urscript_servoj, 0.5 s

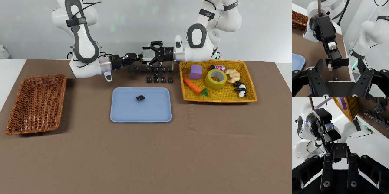R joints 9 -4 9 -149 85 93 -26, 274 -46 170, -37 93 -8, -45 -25 -86, 29. L joints -33 -13 -11 -154 -107 114 116, 267 -30 178, -15 -97 -20, -91 6 42, 76. Camera 1033 -45 868, -58 3 -81, 2 100 2
servoj([0.1622, -0.0652, 0.1529, -2.6086, 1.4794, 1.6191, -0.4575]) # right
rq_move(172) # right
servoj([-0.5683, -0.2331, -0.1962, -2.6816, -1.8657, 1.9971, 2.0267]) # left
rq_move(34) # left

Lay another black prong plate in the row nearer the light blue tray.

servoj([0.1624, -0.0709, 0.1532, -2.6132, 1.4763, 1.6208, -0.4561]) # right
rq_move(255) # right
servoj([-0.5725, -0.1859, -0.2053, -2.6527, -1.8755, 2.0026, 2.0438]) # left
rq_move(35) # left
